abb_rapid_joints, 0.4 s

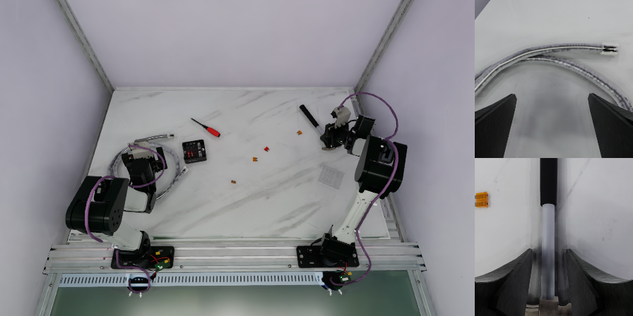R joints -20 116 63 14 -38 -27, 481 -381 20, 78 37 -51, 43 -90 -1, 39. L joints -4 90 13 64 -19 -1, 356 335 63, 94 26 -21, 25 -97 -6, 84. Camera -169 5 945, 50 -1 -86, -1 -100 1
T_ROB_R: MoveAbsJ [-20.3,116.4,62.9,13.6,-37.7,-26.7], vmax, fine, tool0;
T_ROB_R: g_MoveTo 39.4;
T_ROB_L: MoveAbsJ [-4.4,89.8,12.7,64.3,-19.2,-1.1], vmax, fine, tool0;
T_ROB_L: g_MoveTo 84.2;

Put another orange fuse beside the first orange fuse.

T_ROB_R: MoveAbsJ [-19.7,107.5,67.8,6.3,-36.9,-26.7], vmax, fine, tool0;
T_ROB_R: g_MoveTo 42.0;
